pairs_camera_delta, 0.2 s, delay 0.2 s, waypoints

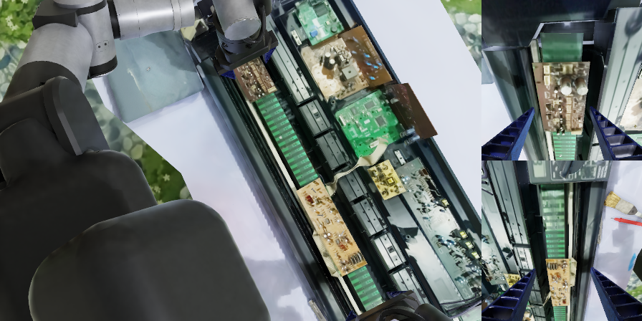R 255 282 1033, 2 5 100, -89 46 -1, 77. L 19 -211 1199, 10 21 97, 89 -46 0, 78. Camera 1227, 0 -17 -99

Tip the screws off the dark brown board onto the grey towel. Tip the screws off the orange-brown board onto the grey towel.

R: position x=+0 y=+0 z=+0 rotation rx=+0.2 ry=+0.3 rz=+0.4 grip=+1 | L: position x=+27 y=+48 z=-46 rotation rx=+0.1 ry=-0.1 rz=+0.4 grip=-1
